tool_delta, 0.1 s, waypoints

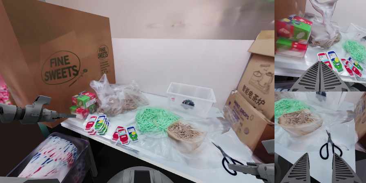R 443 489 284, -4 80 60, 100 0 7, 78. L -399 451 561, 51 57 65, 86 -33 -39, 0. Base. Camera 587, 0 44 90, 100 0 0

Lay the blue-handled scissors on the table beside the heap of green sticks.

R500500500500501500502 L499500500500500500500 B508500501
